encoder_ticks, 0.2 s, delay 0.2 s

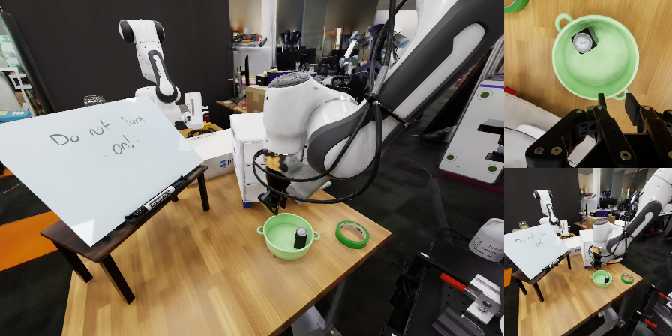R joints -10 15 22 -133 -28 149 37, 527 103 160, 11 -13 -98, 7 99 -13, 30. Camera 272 450 532, 62 -60 -50, -70 -71 -2
1933,2213,2303,532,1731,3741,2466,30

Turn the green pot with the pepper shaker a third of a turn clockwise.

1962,2281,2309,548,1697,3738,2427,34
